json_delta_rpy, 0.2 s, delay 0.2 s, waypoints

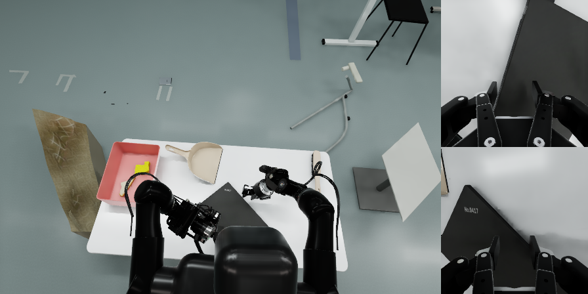R 416 -76 55, 4 38 -92, -9 -92 -39, 42. L 262 79 53, 23 -12 -97, 85 -45 26, 52. Camera -16 47 1278, 49 2 -87, 7 -100 2

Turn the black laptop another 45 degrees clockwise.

{"right": {"position": {"x": -8.2, "y": 7.4, "z": -32.3}, "rotation": {"roll": -1.7, "pitch": 0.4, "yaw": 0.2}}, "left": {"position": {"x": 2.7, "y": -4.4, "z": -31.7}, "rotation": {"roll": -0.1, "pitch": -0.1, "yaw": -0.8}, "grip": 0.61}}
